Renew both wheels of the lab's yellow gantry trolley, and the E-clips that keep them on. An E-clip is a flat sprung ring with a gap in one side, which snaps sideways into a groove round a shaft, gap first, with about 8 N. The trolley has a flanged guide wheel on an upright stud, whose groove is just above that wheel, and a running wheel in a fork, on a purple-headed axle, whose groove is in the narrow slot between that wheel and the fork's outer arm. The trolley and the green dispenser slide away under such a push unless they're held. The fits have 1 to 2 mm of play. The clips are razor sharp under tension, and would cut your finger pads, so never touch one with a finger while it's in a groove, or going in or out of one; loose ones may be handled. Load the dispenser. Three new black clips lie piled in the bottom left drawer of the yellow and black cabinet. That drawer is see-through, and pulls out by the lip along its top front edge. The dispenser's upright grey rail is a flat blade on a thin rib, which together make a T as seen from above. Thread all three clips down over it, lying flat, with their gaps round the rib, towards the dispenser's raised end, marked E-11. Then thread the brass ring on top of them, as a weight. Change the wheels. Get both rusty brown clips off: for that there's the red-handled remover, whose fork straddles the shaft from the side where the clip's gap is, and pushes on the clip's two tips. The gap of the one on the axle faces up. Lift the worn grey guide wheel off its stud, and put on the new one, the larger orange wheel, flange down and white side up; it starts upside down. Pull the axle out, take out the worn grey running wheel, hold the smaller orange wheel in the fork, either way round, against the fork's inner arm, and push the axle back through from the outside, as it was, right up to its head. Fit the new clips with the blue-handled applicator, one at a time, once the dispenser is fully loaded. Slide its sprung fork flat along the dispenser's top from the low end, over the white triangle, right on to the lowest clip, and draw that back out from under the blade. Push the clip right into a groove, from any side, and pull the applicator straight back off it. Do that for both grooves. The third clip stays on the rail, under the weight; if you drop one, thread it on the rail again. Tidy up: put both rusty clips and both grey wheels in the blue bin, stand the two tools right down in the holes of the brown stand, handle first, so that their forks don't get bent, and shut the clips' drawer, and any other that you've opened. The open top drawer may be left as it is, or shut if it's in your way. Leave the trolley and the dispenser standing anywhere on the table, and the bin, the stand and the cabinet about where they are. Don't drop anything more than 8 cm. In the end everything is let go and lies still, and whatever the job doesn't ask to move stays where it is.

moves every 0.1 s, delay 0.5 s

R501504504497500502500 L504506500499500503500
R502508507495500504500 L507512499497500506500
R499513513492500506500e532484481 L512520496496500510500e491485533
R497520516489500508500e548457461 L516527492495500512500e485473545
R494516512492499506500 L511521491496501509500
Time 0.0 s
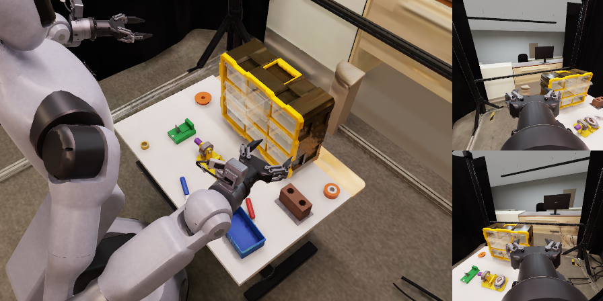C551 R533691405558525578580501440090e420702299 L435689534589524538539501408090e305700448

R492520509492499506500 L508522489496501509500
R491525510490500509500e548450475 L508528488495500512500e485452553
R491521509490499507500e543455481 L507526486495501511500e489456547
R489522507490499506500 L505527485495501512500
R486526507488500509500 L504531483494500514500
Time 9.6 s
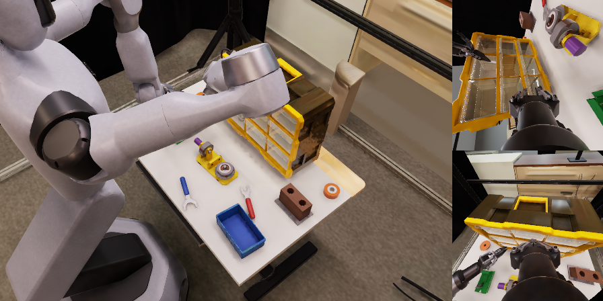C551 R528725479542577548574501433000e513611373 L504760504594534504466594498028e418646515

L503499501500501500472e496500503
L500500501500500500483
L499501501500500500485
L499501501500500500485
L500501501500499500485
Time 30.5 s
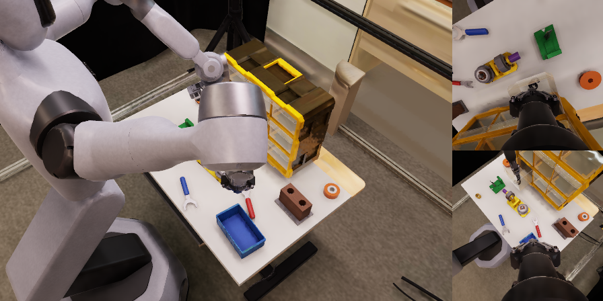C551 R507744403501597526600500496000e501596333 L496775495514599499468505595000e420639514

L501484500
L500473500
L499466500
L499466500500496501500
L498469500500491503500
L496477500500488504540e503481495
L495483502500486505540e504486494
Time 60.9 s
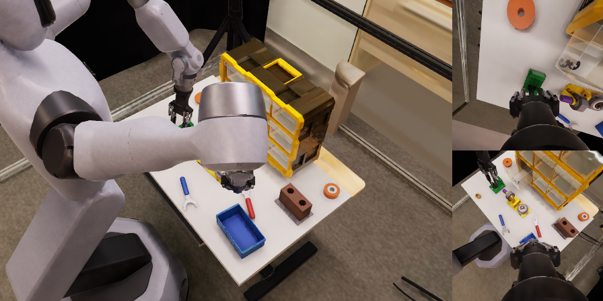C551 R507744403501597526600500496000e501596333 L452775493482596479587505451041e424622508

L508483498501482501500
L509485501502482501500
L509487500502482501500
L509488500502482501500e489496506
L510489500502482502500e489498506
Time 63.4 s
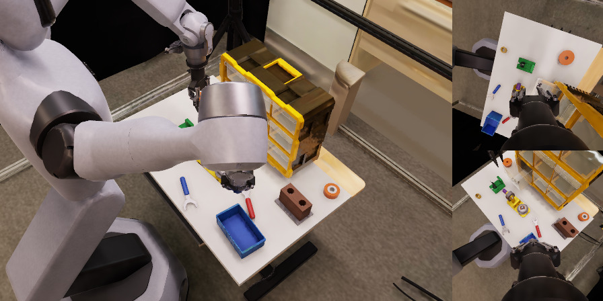C551 R507744403501597526600500496000e501596333 L477748494504599484546512588041e411609513

L510505499502482502500e518496484
L511504504503482501500
L510504504502482501500
L510506502502482502500
L509508501502482502500
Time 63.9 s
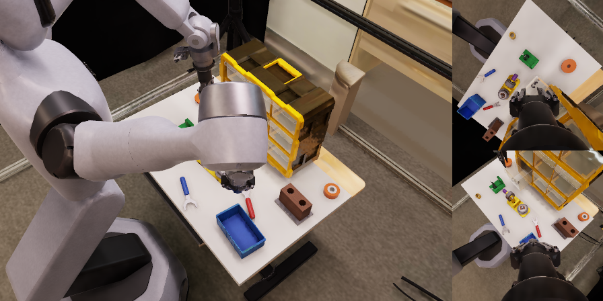C551 R507744403501597526600500496000e501596333 L484749494506599489509510599041e417608509

L509508501502483502500
L504506501501490501500
L504505501501492501500e498513509
L503506501502488502500e497516511
L505506496500488501500
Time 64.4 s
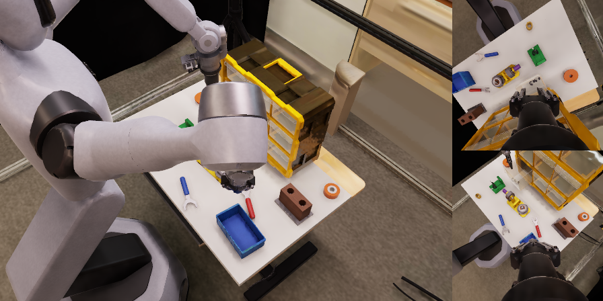C551 R507744403501597526600500496000e501596333 L490751495506600496474506597041e423609504

L505506497500488500500
L504507500501487501500
L501506499501489501500e497517509
L501505499501492501500e493518513
L500503497499496500500
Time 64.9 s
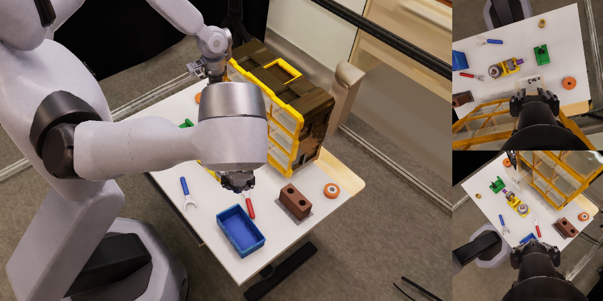C551 R507744403501597526600500496000e501596333 L492753495504600499454502589041e425614505

L501502496
hold
L499501499
L499501498
L499501498
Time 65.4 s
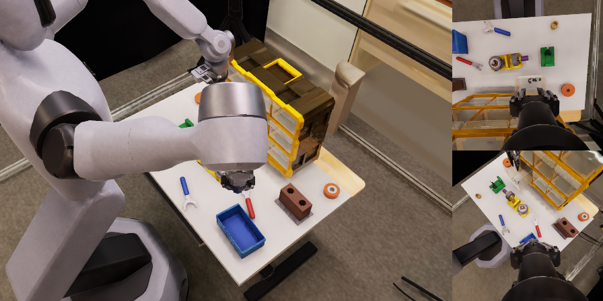C551 R507744403501597526600500496000e501596333 L494755496503600502440500580041e425619507

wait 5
L499504499501496499460
L499507499501493498460
L496517498501491498472
L496524500502489497492e495525511
L496531499501494499500e497533510
L498532497
L502521500
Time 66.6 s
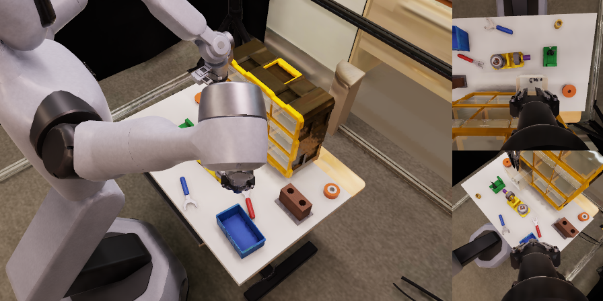C551 R507744403501597526600500496000e501596333 L494757495505600503436501577008e425621508

L502516502
L502516503e499520503
L500514502e497520505
L501511500
L502509501
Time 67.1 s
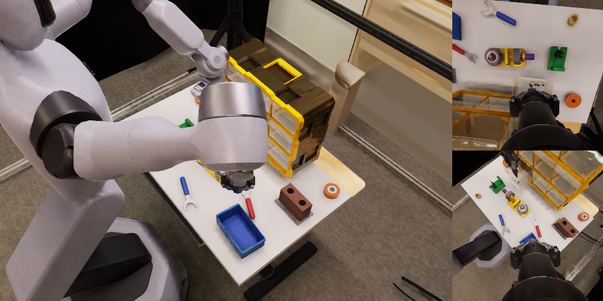C551 R507744403501597526600500496000e501596333 L493770495507600505429502570000e424632510

L501508501
L501504500500502500500
L501503498500505500500e497508502
L500503497501507501500e498508502
L500503496501508501500
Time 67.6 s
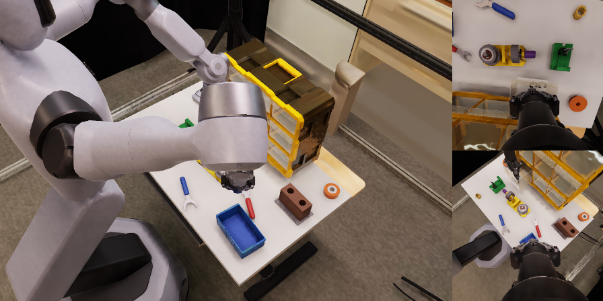C551 R507744403501597526600500496000e501596333 L494776496507600505429502570000e424638511

L500503497501507501500
L499503497500505501500
L499502497500506500500
L500502497501506500500e498505502
L499502496501507501500e499507501
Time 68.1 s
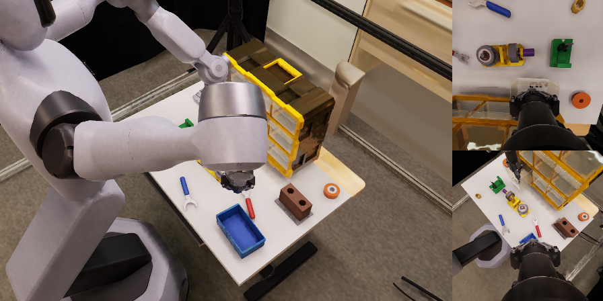C551 R507744403501597526600500496000e501596333 L495776496508599506436501577000e424640511

L500503495500508501500
L500503496500507501500
L500503497501506500500
L499502497500503500500
L497502497
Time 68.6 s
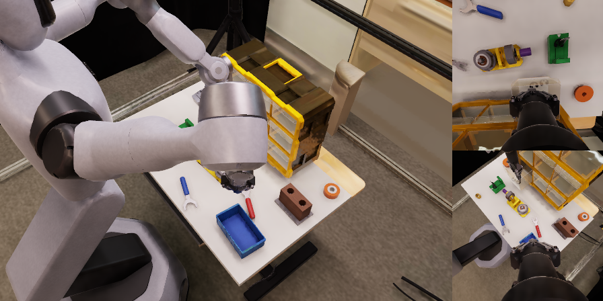C551 R507744403501597526600500496000e501596333 L497776495509599507445499583000e425641510

L496502497
L496502498
L497502498
L497502498
L497502498
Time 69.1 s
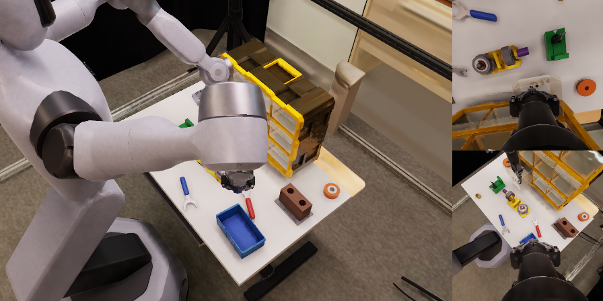C551 R507744403501597526600500496000e501596333 L498776495510599507451499587000e425641510

L497502498
L497502498
L497502499
L497502499
L497502499
L497502499
L497495499
L497488499
L499477501
L502469503
L502463502500498500500
L500460503499496501500e488481508
L497468506498494502540e487487508
L495478506497491503540
L495487506498493503533
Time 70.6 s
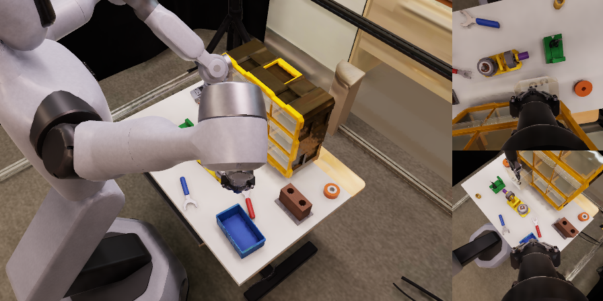C551 R507744403501597526600500496000e501596333 L496769494509599506451499587000e423637512

L499491506499495501513
L501495505500497500500
L502497504
L502497503
L502497503
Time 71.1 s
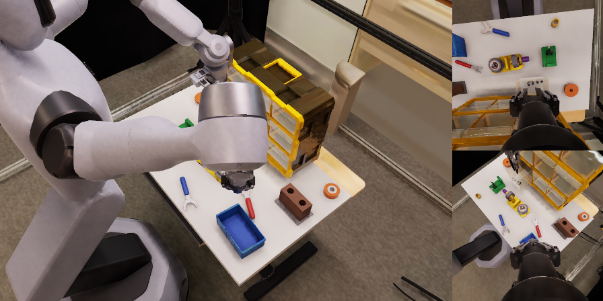C551 R507744403501597526600500496000e501596333 L493757495503600502442500581038e419630514

L502497503
L502497503
L502497503
L502498502
hold
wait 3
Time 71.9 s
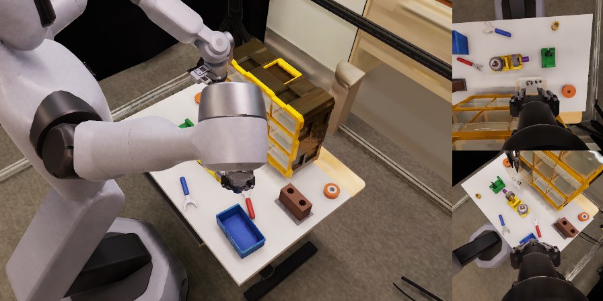C551 R507744403501597526600500496000e501596333 L493756496503600502440500580041e418630515

L502509499501500499500
L503519499501500498500
L501529496501500498500
L499531497501500498500
L498520496
L498517498
L501517500
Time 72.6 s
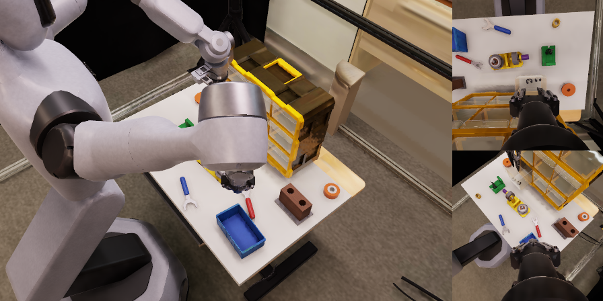C551 R507744403501597526600500496000e501596333 L494757496505600503440500580041e418630514

L498519499
L498515499501500500500e500514500
L499512498e500513500
L499510497
L499509500
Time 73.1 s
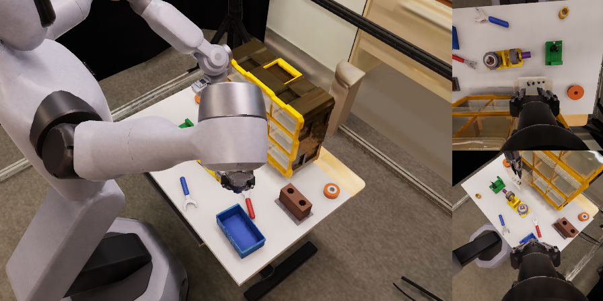C551 R507744403501597526600500496000e501596333 L495768496507600504440501580041e420637514

L499509499
L499510498
L499509498
L498506498
L499504499
